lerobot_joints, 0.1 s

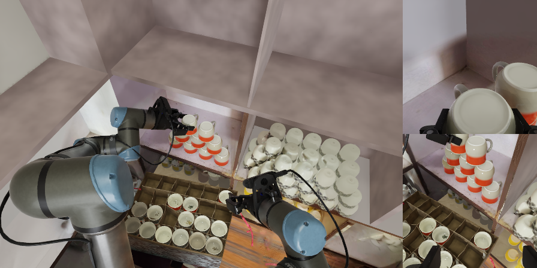R joints -41 -75 -131 -20 83 8, 454 -40 273, 56 43 -71, 61 -80 0, 87. L joints -66 -119 -103 -21 33 59, 738 239 189, 56 -69 -47, -77 -63 0, 68. Camera 80 -20 1002, 59 19 -78, 30 -95 0
{"right_j1.pos": -41.2, "right_j2.pos": -75.5, "right_j3.pos": -131.3, "right_j4.pos": -20.4, "right_j5.pos": 82.9, "right_j6.pos": 8.3, "right_grip.pos": 100, "left_j1.pos": -66.4, "left_j2.pos": -118.5, "left_j3.pos": -103.3, "left_j4.pos": -21.5, "left_j5.pos": 33.1, "left_j6.pos": 59.1, "left_grip.pos": 77}

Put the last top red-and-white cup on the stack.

{"right_j1.pos": -41.2, "right_j2.pos": -75.5, "right_j3.pos": -131.3, "right_j4.pos": -20.4, "right_j5.pos": 82.9, "right_j6.pos": 8.3, "right_grip.pos": 100, "left_j1.pos": -66.4, "left_j2.pos": -118.8, "left_j3.pos": -103.5, "left_j4.pos": -21.1, "left_j5.pos": 33.2, "left_j6.pos": 59.1, "left_grip.pos": 50}
